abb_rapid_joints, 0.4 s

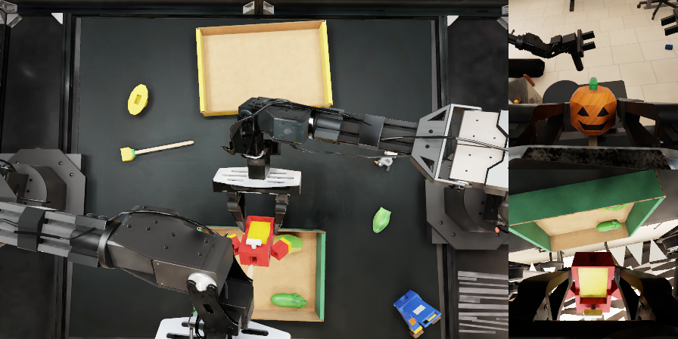R joints -15 32 -11 50 93 75, -55 -9 154, -83 -6 -55, -5 -98 19, 50. L joints -10 16 -27 -49 89 83, -233 30 359, -80 -5 -60, 3 99 -13, 42. Camera 1 3 847, 7 0 -100, 1 -100 0
T_ROB_R: MoveAbsJ [-15.0,32.3,-11.2,50.3,92.6,75.4], vmax, fine, tool0;
T_ROB_R: g_MoveTo 49.9;
T_ROB_L: MoveAbsJ [-10.1,16.2,-27.1,-49.4,89.0,82.9], vmax, fine, tool0;
T_ROB_L: g_MoveTo 41.9;

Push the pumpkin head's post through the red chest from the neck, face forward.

T_ROB_R: MoveAbsJ [-15.0,31.7,-11.3,50.6,92.7,75.4], vmax, fine, tool0;
T_ROB_R: g_MoveTo 38.2;
T_ROB_L: MoveAbsJ [-10.0,15.8,-27.6,-49.6,89.0,83.0], vmax, fine, tool0;
T_ROB_L: g_MoveTo 27.8;
